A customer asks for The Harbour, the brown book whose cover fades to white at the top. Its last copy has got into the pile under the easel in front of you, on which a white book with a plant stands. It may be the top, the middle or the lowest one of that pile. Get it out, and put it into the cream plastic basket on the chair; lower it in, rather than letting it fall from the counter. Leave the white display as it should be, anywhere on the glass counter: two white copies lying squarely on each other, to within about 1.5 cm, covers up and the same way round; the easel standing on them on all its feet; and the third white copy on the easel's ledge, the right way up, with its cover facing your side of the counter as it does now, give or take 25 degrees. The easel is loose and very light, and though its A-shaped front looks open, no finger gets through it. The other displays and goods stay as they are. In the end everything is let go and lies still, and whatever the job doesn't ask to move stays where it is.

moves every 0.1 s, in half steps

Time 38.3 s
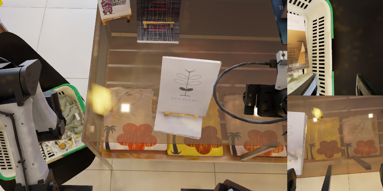C568 R572647308503588547600498497097 L397723325429560538470427561045

L484436486471510491500
L505496469469510490500
L519544456464510486500
L517548460470508487500
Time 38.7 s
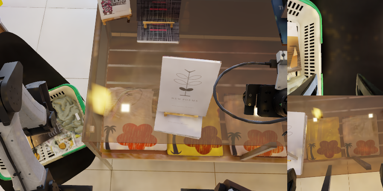C568 R572647308503588547600498497097 L394715326430561536471429564045

L514538468477508489500
L513534472481506490500
L511528475483506492500
L506522479487502493500
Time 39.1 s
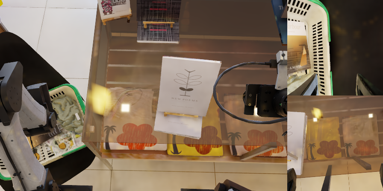C568 R572647308503588547600498497097 L396718323433566533470435570045

L502514486492502497500
L501508492
L500504498
hold
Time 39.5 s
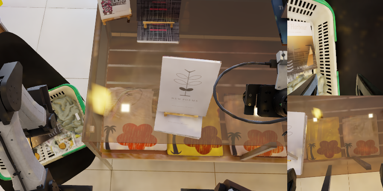C568 R572647308503588547600498497097 L396719321434568531470438572045

L498498502
L498496504
L498496504
L498496504
L498496504
L498496504
L498496504
L498496504
L498496504
L498496504
L498496504
hold
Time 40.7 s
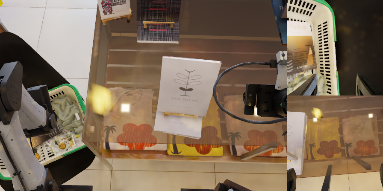C568 R572647308503588547600498497097 L396719322434568532470437572045

hold
hold
hold
hold
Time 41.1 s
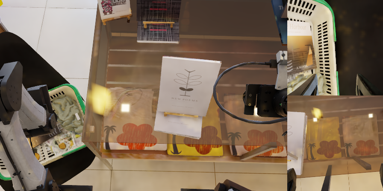C568 R572647308503588547600498497097 L396719322434568532470437572045

hold
hold
hold
hold
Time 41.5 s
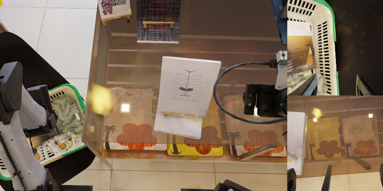C568 R572647308503588547600498497097 L396719322434568532470437572045

done
